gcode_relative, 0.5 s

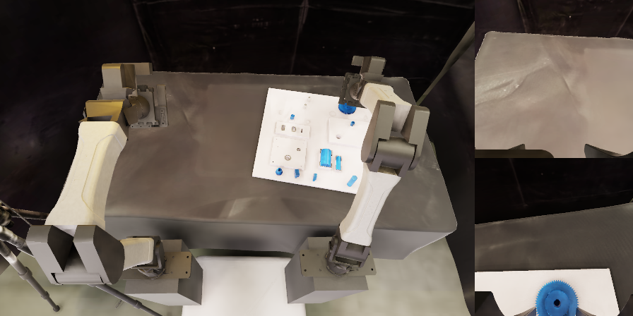R 521 -379 50, 69 -18 -70, -25 -97 0, 48. L 333 248 212, 72 0 -69, 0 -100 0, 73. Camera -145 14 821, 51 0 -86, -1 -100 -1

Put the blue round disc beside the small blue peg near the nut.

T1 G91 G1 X7.3 Y-3.0 Z-9.4
